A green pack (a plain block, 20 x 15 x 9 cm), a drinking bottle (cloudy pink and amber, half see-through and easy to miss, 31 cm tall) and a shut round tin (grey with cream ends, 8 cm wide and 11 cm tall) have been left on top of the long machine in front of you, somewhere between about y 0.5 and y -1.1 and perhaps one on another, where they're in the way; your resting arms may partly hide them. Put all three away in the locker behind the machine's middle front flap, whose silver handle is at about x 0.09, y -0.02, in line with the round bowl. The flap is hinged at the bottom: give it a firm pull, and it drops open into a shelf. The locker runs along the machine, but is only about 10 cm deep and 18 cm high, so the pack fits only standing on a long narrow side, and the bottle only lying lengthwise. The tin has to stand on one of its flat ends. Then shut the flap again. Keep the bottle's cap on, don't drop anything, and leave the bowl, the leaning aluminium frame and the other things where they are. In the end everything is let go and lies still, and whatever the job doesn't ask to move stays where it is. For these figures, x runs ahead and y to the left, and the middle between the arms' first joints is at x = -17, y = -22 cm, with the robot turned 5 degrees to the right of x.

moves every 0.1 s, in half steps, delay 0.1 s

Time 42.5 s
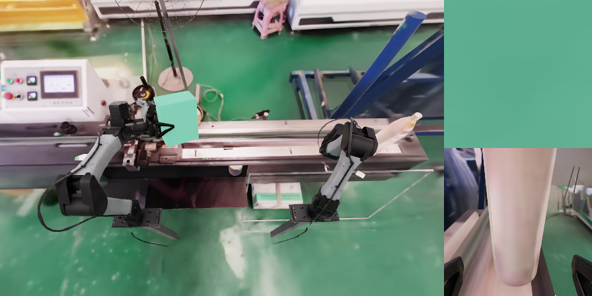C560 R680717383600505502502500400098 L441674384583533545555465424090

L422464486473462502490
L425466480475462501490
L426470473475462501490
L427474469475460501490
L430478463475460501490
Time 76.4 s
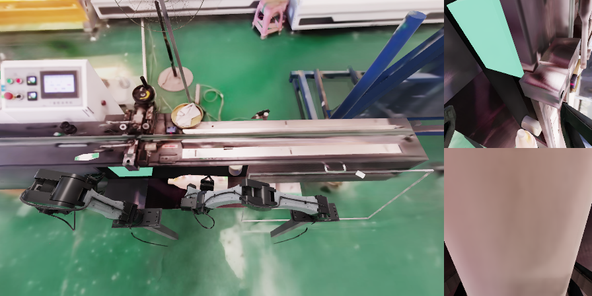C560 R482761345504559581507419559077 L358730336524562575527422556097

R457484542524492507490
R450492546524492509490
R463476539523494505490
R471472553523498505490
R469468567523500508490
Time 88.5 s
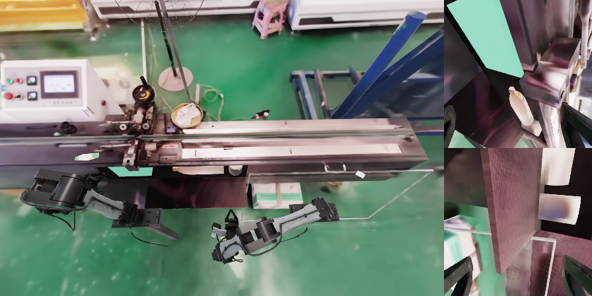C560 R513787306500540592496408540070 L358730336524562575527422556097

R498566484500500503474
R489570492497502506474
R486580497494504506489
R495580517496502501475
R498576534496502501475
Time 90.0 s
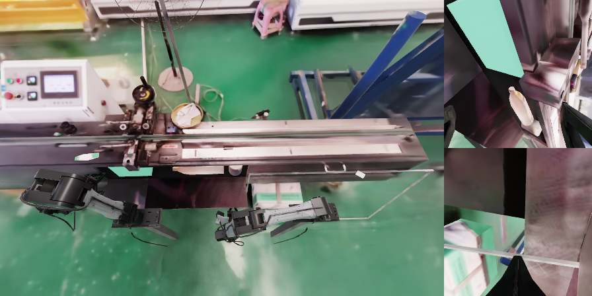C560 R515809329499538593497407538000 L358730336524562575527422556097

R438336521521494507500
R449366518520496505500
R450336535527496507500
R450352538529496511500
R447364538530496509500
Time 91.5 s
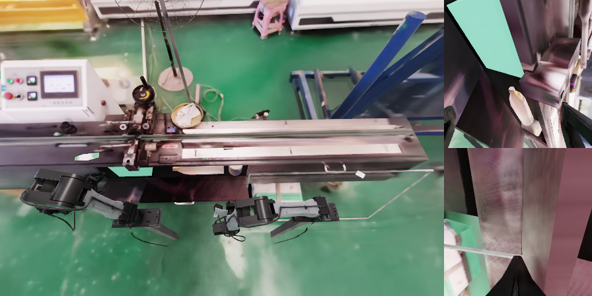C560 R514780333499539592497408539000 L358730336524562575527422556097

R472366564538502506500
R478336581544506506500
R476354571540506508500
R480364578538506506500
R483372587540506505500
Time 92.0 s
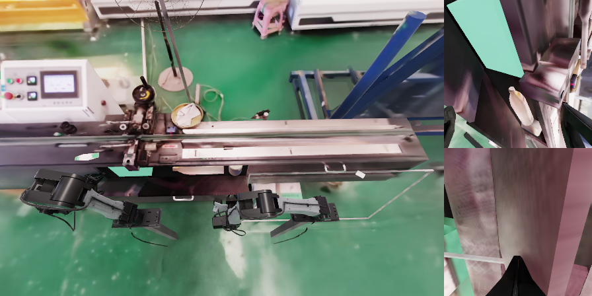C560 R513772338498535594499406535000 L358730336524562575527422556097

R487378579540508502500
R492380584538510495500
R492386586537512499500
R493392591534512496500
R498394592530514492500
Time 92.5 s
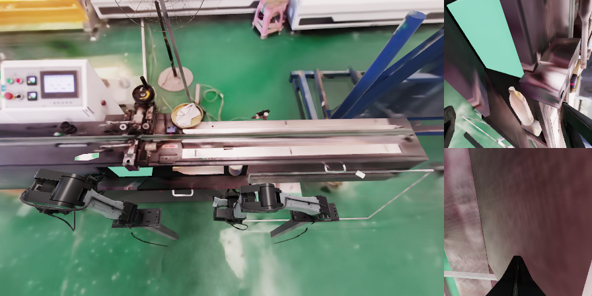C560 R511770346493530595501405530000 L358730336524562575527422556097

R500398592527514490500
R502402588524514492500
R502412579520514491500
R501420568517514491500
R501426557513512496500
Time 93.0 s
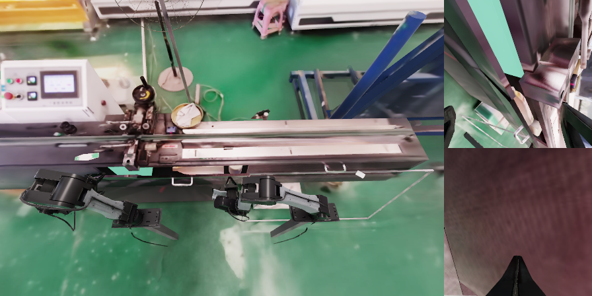C560 R511764356493524597496403523000 L358730336524562575527422556097

R500428552511512500500
R500428558511514505500
R498426562513514510500
R499424568512516511500
R500426566512518511500
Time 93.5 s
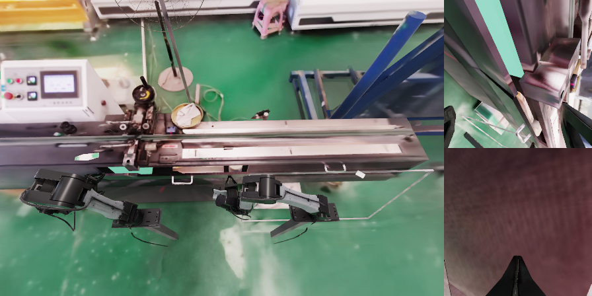C560 R510764356490524597489403523000 L358730336524562575527422556097

R500428566512520514500
R501428565512522517500
R501428562512522520500
R500428561512522520500
R501430559510520518500
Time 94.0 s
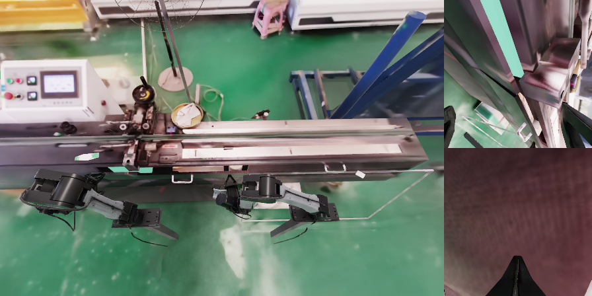C560 R510764358490524597487403523000 L358730336524562575527422556097

R500430558510520518500
R501430557512520517500
R501430557512520517500
R501430554512520517500
R500430552512520517500
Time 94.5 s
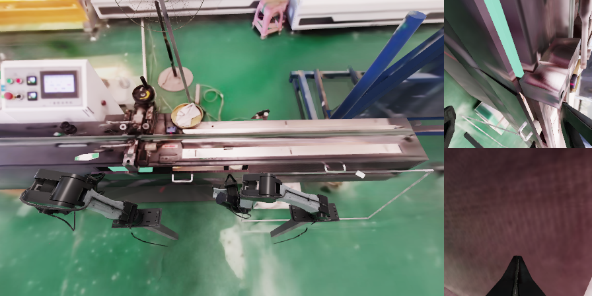C560 R510764358490524597488403523000 L358730336524562575527422556097

R501432551512520517500
R501432551512520517500
R500432555512520517500
R500432561512520517500
R500432564512520517500
R500432561512520517500
R500434555512518514500
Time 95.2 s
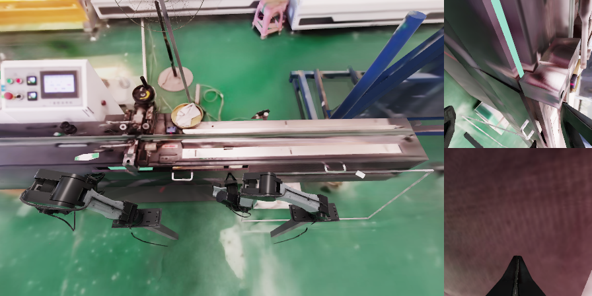C560 R512762363494522597491403522000 L358730336524562575527422556097

R494438541510514513500
R484446526507508513500
R476450519506504514500
R476450519506504514500
R476450519506504514500
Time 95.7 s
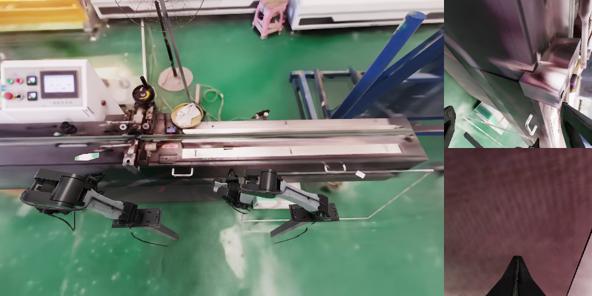C560 R513761365497521598491403521000 L358730336524562575527422556097

R476450519506504514500
R476450519506504514500
R476450519506504514500
R476450519506504514500
R478452517504504513500
R481458517504504513500
R486466517504504510500
R489472517503504508500
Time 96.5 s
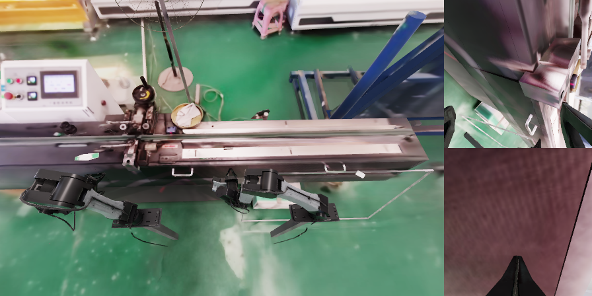C560 R512758365497520598493402520000 L358730336524562575527422556097

R489472517503504508500
R490472519503504508500
R490472519503504508500
R486472492500504508500
R481472465496502510500
R478470448493502516500
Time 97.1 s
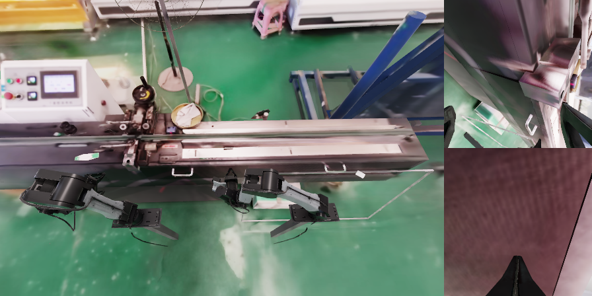C560 R512757363500522598487403522000 L358730336524562575527422556097

R472474437491498524500
R475476437489498529500
R482478447488500527500
R482482464489502529500
R485484469489502526540
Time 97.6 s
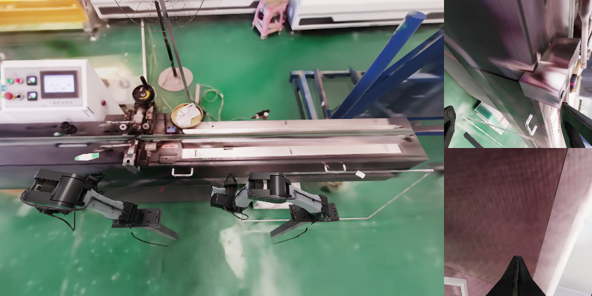C560 R511753354500527596489404527009 L358730336524562575527422556097

R490488471488502521540
R489488468488500519540
R485490472489500520540
R490486471488500516540
R496484466486502512529
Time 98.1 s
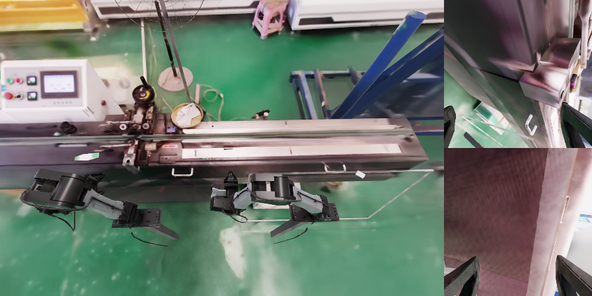C560 R512750350501530595492405530084 L358730336524562575527422556097

R494488472488500513514
R487494479490500519500
R488500486493500513500
R491502489495500509500
R491504489494498506500
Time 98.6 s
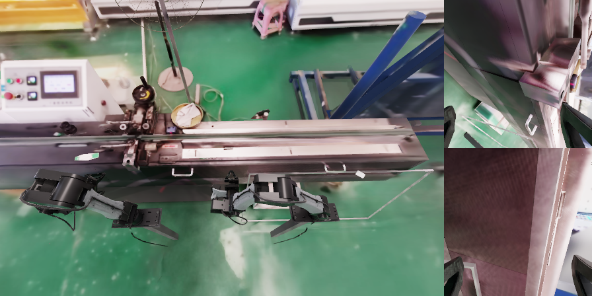C560 R512748348501533595496406533098 L358730336524562575527422556097

R491504489494498506500
R494504489494498503500
R494504489494498503500
R494504489494498503500
R494504489494498503500
R494504489494498503500
R493502490496498504500
R494502494
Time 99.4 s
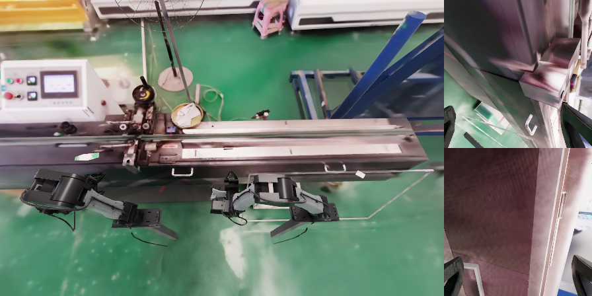C560 R512749347500534594497406534098 L358730336524562575527422556097

R497500497
hold
hold
hold
hold
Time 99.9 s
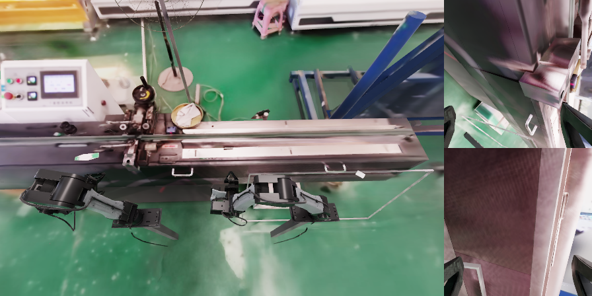C560 R512749347499535594497406534098 L358730336524562575527422556097

hold
hold
hold
hold
hold
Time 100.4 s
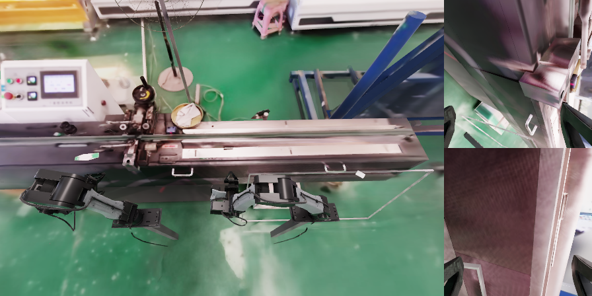C560 R511749347499535594497406535098 L358730336524562575527422556097

hold
hold
hold
hold
hold
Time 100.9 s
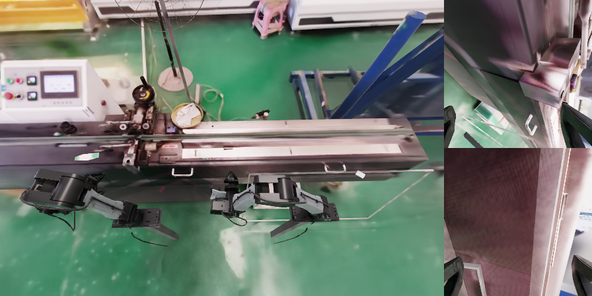C560 R511749347499535594497406535098 L358730336524562575527422556097

done
